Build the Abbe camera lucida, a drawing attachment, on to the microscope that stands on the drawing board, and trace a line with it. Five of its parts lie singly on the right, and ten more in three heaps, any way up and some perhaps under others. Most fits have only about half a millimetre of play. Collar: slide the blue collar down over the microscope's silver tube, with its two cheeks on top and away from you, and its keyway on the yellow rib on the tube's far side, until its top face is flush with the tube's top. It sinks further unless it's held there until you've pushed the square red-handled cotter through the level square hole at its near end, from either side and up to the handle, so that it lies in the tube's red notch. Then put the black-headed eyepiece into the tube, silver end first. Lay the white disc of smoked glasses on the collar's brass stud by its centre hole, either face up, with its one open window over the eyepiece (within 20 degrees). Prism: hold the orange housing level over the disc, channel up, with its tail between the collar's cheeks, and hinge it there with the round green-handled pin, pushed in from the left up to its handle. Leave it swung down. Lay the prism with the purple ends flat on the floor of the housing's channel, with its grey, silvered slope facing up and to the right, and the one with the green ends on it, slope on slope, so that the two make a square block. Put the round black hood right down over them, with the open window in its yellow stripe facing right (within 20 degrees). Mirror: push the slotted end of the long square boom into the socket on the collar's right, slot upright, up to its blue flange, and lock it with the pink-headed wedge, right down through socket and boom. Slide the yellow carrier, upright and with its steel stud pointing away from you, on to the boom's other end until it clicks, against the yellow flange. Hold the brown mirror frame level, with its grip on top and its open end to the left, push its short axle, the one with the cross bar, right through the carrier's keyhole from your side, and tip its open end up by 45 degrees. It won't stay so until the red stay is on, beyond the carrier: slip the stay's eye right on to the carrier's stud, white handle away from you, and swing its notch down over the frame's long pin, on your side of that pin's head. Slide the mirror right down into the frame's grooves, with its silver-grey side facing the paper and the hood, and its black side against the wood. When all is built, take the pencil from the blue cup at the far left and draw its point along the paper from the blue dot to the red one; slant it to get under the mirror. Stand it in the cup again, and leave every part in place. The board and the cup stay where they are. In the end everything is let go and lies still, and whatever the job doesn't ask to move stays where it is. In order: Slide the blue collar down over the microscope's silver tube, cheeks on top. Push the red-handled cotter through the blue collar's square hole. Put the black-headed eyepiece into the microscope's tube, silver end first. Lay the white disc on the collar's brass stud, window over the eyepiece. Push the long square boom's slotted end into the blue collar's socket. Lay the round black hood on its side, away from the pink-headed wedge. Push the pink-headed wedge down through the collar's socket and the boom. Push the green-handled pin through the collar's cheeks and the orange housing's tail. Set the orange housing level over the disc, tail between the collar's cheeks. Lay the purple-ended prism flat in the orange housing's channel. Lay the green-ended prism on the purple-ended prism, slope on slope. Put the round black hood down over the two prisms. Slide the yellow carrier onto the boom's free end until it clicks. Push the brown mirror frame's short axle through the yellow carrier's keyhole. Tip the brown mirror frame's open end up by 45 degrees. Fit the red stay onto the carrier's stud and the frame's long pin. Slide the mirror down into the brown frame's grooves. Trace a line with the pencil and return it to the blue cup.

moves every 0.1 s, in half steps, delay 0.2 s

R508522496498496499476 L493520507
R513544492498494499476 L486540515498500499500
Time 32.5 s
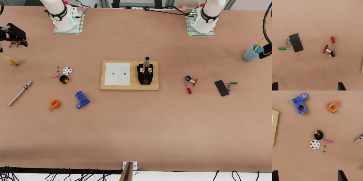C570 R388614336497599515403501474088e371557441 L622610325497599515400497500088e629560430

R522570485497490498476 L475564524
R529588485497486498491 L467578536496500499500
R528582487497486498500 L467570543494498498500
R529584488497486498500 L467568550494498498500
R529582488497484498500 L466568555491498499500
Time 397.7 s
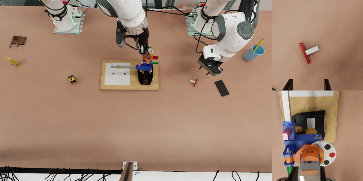C570 R516655361528596505502495600037e404570431 L605697354498600500435499576051e599561450

R502504501
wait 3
R501502498
R501502498499500497490
R502504497
R502504497499500494490
R502504497
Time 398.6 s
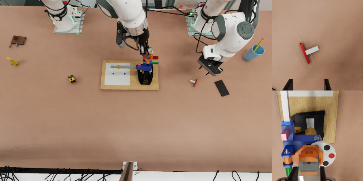C570 R516655361528596505501494600037e404571431 L605697354498600500435499576051e599561450

R498506499
R497506501
R496508502
R498508503
R498508503
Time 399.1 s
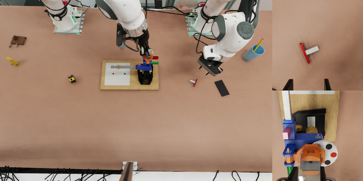C570 R517656360530595505501494600037e404571430 L605697354498600500435499576051e599561450

R496510502
R496510502
R496512502
R496514502
R497514501
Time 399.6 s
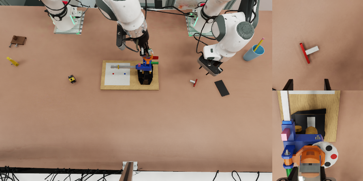C570 R517657360530595505501494600037e404571430 L605697354498600500435499576051e599561450

R497514501
R497510501
R497506501
hold
hold
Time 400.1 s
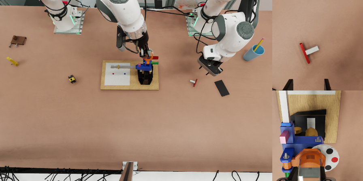C570 R517660360530595505501494600037e404571430 L605697354498600500435499576051e599561450

hold
hold
R496498502
R496498502
R496496502
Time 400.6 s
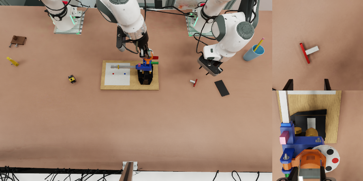C570 R517660360530595505501495600037e404571430 L605697354498600500435499576051e599561450

R498496503
R498496503
R496496502
R497498501
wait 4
R497502501
R497504501
R494508501
R493510503
R493510503
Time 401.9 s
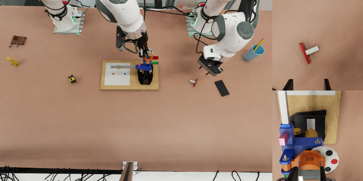C570 R516660361530595505501495600037e403571431 L605697354498600500435499576051e599561450

R493508503
R496504502
hold
hold
hold
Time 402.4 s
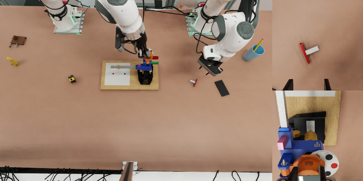C570 R515662361530595505501495600037e403570431 L605697354498600500435499576051e599561450

hold
R500500500500500500514
R499500502500500500509
R502502501499500502509
R504504501499500502506
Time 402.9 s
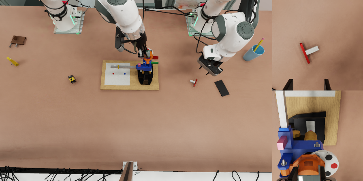C570 R515662361530595505501495600039e403570431 L605697354498600500435499576051e599561450

R508506498
R511508498497500501500
R514510497
R517514497496502502500
R517516497
R518516495495502504500
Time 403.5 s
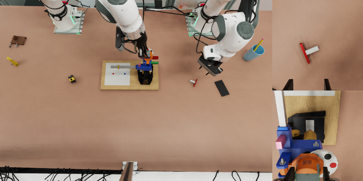C570 R515662362530595505501495600046e403570431 L605697354498600500435499576051e599561450

R517516492495502504500
R514514493495502504500
R513514492495502504460
R511514491495502504460
R511514491495502504460
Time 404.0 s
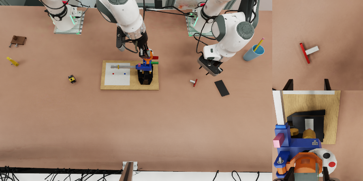C570 R516662362531595504500495600046e403570431 L605697354498600500435499576051e599561450

R510514492497502505462
R510514492498502503462
R509514494498502503462
R507514493
R506514494
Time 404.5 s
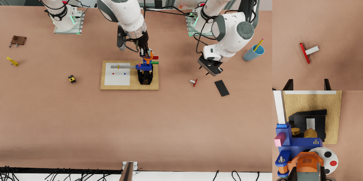C570 R517662362530595502501497600038e404570431 L605697354498600500435499576051e599561450

R506514494
R506514494
R506514494
R506514494
R506514494
R506514494
R506514494
R506514494
R504514493
R506514494
R506514494
R506514494
R506514494
R506514494
R506514494
R502508497
R500502500
R500502500500500500514
R500502500500500500512
R500502500500500500512
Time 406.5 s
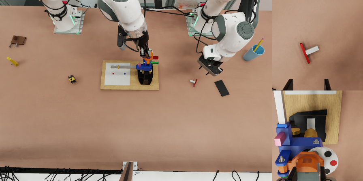C570 R517662362529596502502498600038e404571431 L605697354498600500435499576051e599561450

R500502500500500500509
R499496497
R498492496
R496490495
R497490498
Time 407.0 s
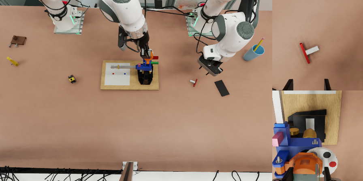C570 R518664362529596502501497600050e404571431 L605697354498600500435499576051e599561450

R497492498
R497492501
R496494502
R497494501
R497496498
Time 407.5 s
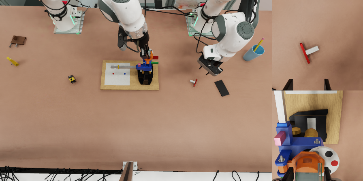C570 R518663362529596502502498600050e404571431 L605697354498600500435499576051e599561450

R490482501
R486468503
R476452508501496503500
R466442511499494504500
R455450518496484509521
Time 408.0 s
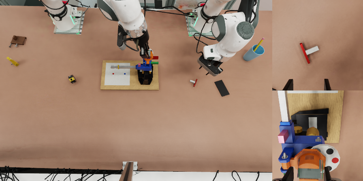C570 R517660361530595501502499600050e403570432 L605697354498600500435499576051e599561450

R444462523494476513521
R436484532490466515520
R428504536488460518509
R422518542487454520500
R420524548487452523500
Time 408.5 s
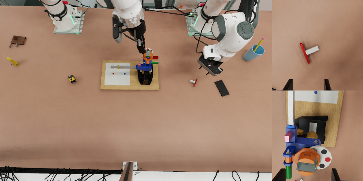C570 R511651364525597500491503600071e399566436 L605697354498600500435499576051e599561450

R439520541492464516500
R445516540492466516500
R448514535493468514500
R449514534495468516500
R460512529497474512500
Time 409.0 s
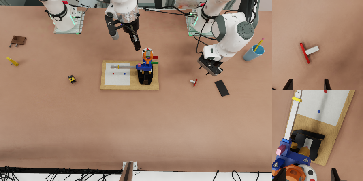C570 R501653369515599497469508595070e395563440 L605697354498600500435499576051e599561450

R464512526498478511500
R466510523496478509500
R466510523496480509500
R467510524499480509500
R469508525499480509500
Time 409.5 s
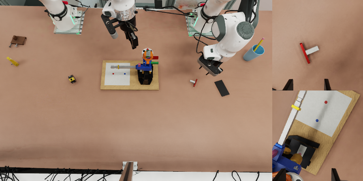C570 R496655371509599495457508590070e393561443 L605697354498600500435499576051e599561450

R469508522499480509500
R471508522497482508500
R476506518498486506500
R482506517499490504500
R486504515499492504500
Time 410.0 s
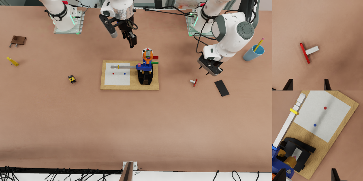C570 R492656373506600494449508586070e392560444 L605697354498600500435499576051e599561450

R487504513499492504500
R487504513501492503500
R487504513501494503500
R488502511
R491500506
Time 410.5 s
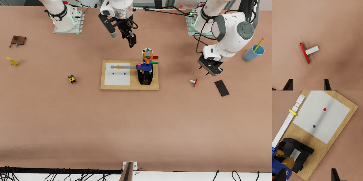C570 R491656374505600494447508585070e391560445 L605697354499600500435499576051e599561450

R493500503
R497500498
hold
R501500496
hold
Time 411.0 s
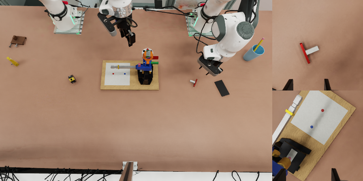C570 R490656375505600494446507584070e390559446 L605697354499600500435499576051e599561450

hold
hold
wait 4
R483506508498486506500
R465512517496472514500
R447518525495460518500
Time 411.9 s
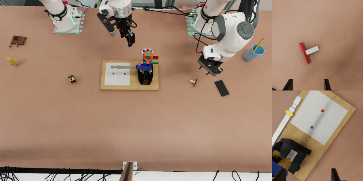C570 R490656375504600494445507583070e390559446 L605697354499600500435499576051e599561450

R436520532496456521500
R429518535496454521500
R426516535496454521500
R426516535498454521500
R425518534498454521500
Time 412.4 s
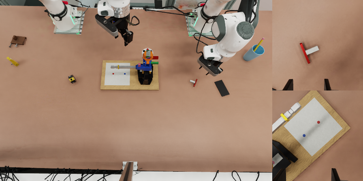C570 R481660378494599492425501566070e389558448 L605697354499600500435499576051e599561450

R426520533500454522500
R427520531500454522500
R428520529503454521500
R429520528503454521500
R429520525503454521500
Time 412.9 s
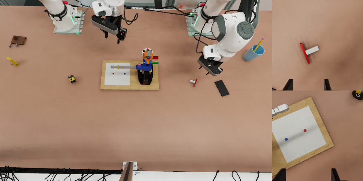C570 R468664383482598488410488541070e385557452 L605697354499600500435499576051e599561450

R429522525505454522500
R430522526506454520500
R431522524507454522500
R431522521507454522500
R432522520509454523500
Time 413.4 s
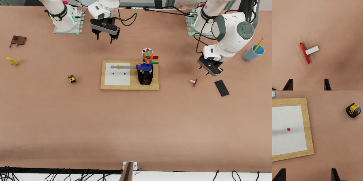C570 R456669386472595485404473512070e382555455 L605697354499600500435499576051e599561450

R433524518510454521500
R432524515512454522500
R433526511512454522500
R432526508512456522500
R435526505515456522500
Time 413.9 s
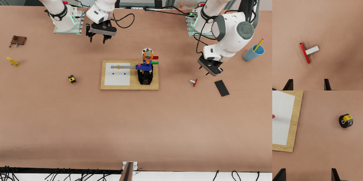C570 R444675388462591481411459482070e380555457 L605697354499600500435499576051e599561450

R434528502515456522500
R436528499516456520500
R437530494516456520500
R441532492517458521500
R444534487518458519500
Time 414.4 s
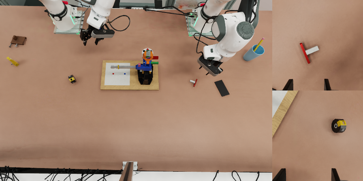C570 R432680388453585477428448454070e380555457 L605697354499600500435499576051e599561450

R449538483520458520500
R451544480521458519500
R456550476523458520500
R457554474523460520500
R460556469525460521500
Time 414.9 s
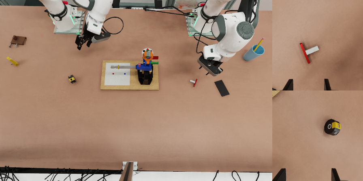C570 R420685385446580473453445431070e380555455 L605697354499600500435499576051e599561450

R464556467525460521500
R466556464527462520500
R469556463527462520500
R471554460527462520500
R476554456527462520500
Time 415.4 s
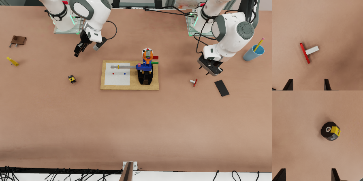C570 R411692379441575470482451415070e384557450 L605697354499600500435499576051e599561450

R481552452529464521500
R485552447528464523500
R490552443528464523500
R491554441528464523500
R494554441531466523500
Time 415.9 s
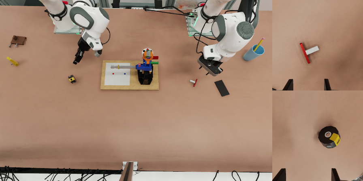C570 R405699371437570467511465407070e388560442 L605697354499600500435499576051e599561450

R497550443529468521500
R499542454523476515500
R500536460518480512500
R501530465517482511500
R501526469515484510500
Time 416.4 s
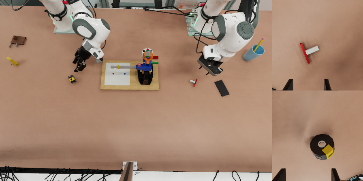C570 R403705362434566465534484407070e393565433 L605697354499600500435499576051e599561450

R501524472513486509500
R502522479508490505500
R500522481508492505500
R500522481508492505500
R500520478510490507500
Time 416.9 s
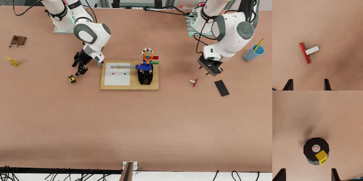C570 R402708358433564463543493410070e396567429 L605697354499600500435499576051e599561450

R498520477509490508500
R498518484507494504500
R498516489
R500512493
R500510493
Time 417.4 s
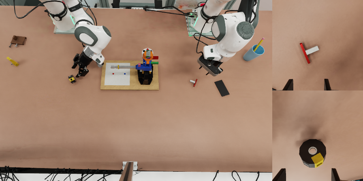C570 R402710355433564463547498412070e397569427 L605697354499600500435499576051e599561450

R500510493
R501510496
R502508497
R504506498
R504504501
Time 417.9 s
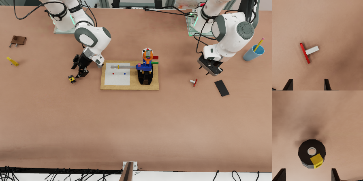C570 R402710355432563463547499412070e397570426 L605697354499600500435499576051e599561450

R504500501
R503498502
hold
hold
hold
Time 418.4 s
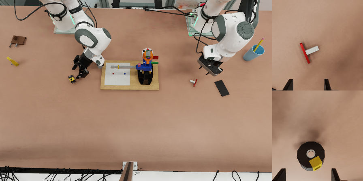C570 R402711354432564463547500412070e397570426 L605697354499600500435499576051e599561450

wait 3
R492504497
R487510494
R481520490
R474528488
R472534489
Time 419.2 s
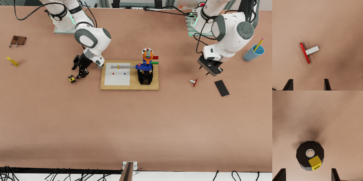C570 R402711353432564463548499412070e398570426 L605697354499600500435499576051e599561450

R472534491
R480530494
R483526493
R484522495
R484522492
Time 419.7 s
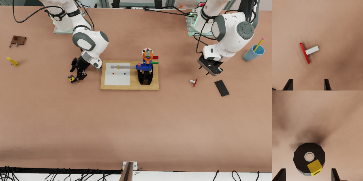C570 R398715352432563463549501413070e398572424 L605697354499600500435499576051e599561450

R486520493
R486522493
R486522493
R487522494
R490518493
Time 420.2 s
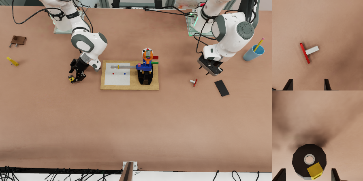C570 R396717351432563463549501413070e398573422 L605697354499600500435499576051e599561450

R493516496
R496512495
R498512496
R498512496
R498512496
R498510496
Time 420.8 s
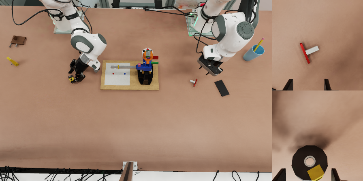C570 R394718350432563463549501413070e398574421 L605697354499600500435499576051e599561450

R499508497
R503506499
R503502502
hold
hold
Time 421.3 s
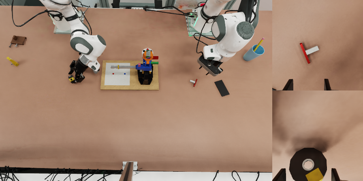C570 R394719350432564463547499412070e398574420 L605697354499600500435499576051e599561450

hold
R497496501
R497496501
R497496501
R497496501
R497496501
R497496501500498500460
R497496501500498500460
R497496501500500500460
